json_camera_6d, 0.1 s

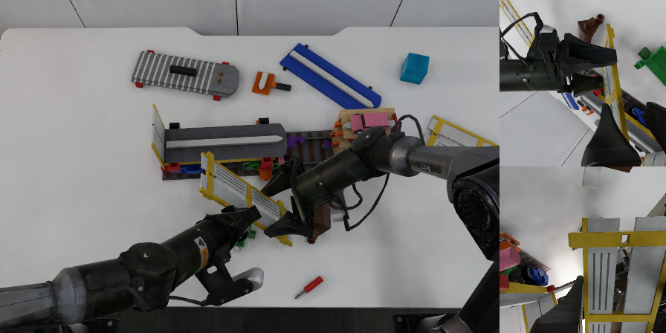R 39 83 755, -74 48 48, 3 74 -68, 85. L -22 93 673, 44 -17 88, -74 48 47, 39. Camera 845, -1 -38 -92
{"right": {"position": [0.039, 0.083, 0.755], "rotation": [0.674, 0.483, 0.558, 0.034, 0.735, -0.677], "gripper": 0.085}, "left": {"position": [-0.022, 0.093, 0.673], "rotation": [0.501, 0.862, -0.082, -0.744, 0.477, 0.467], "gripper": 0.039}}

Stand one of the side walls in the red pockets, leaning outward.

{"right": {"position": [0.039, 0.083, 0.755], "rotation": [0.674, 0.483, 0.559, 0.034, 0.736, -0.676], "gripper": 0.043}, "left": {"position": [-0.020, 0.091, 0.672], "rotation": [0.502, 0.861, -0.079, -0.743, 0.476, 0.471], "gripper": 0.039}}
